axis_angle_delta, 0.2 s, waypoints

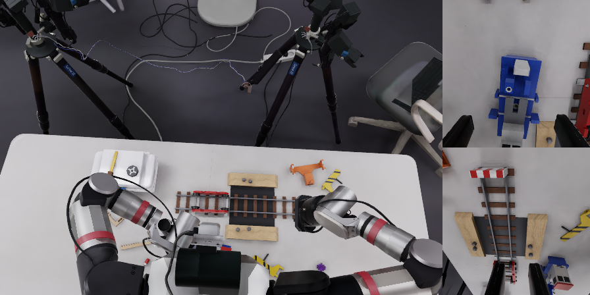R 262 -279 195, 7 24 -97, -100 2 -7, 23. L 144 101 142, -5 3 -100, 100 -5 -5, 86. Camera 46 -34 1358, 37 2 -93, 5 -100 -1

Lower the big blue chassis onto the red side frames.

right position: 0.0 0.0 0.0; rotation: 0.18 0.44 -0.88 0.1; gripper: 2.4
left position: 0.1 -1.2 -4.0; rotation: -0.31 -0.46 -0.83 6.4; gripper: 8.7
